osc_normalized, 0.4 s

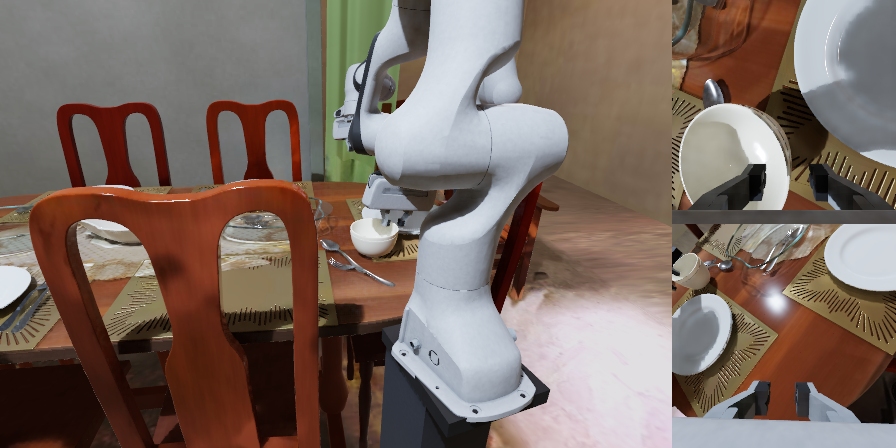R 436 -266 160, -9 33 -94, 90 -38 -22, 22. L 177 139 77, 13 16 -98, -63 -75 -21, 37. Camera -32 1017 465, 36 -84 -40, -92 -39 0

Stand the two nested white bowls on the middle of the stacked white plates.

[0.000, 0.000, 0.000, 0.000, 0.000, 0.000, 0.40, 0.020, 0.031, -0.142, 0.001, 0.005, 0.002, 1.00]
